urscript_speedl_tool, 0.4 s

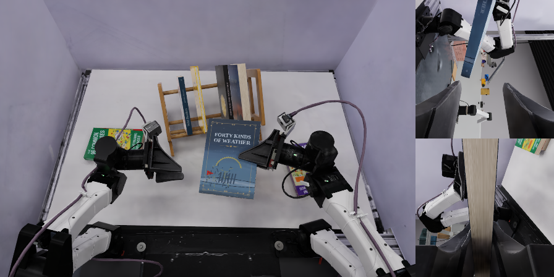R 102 679 349, -93 9 37, 20 94 26, 15. L -77 699 313, 100 -1 3, -1 -100 -2, 49. Camera 953, 0 86 51, 100 0 0

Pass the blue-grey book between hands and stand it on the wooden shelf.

speedl(in_tool([0.090, -0.035, 0.044, -0.53, 0.20, -0.45]), a=5) # right
rq_move(255) # right
speedl(in_tool([0.000, 0.000, 0.000, 0.00, 0.00, 0.00]), a=5) # left
rq_move(118) # left
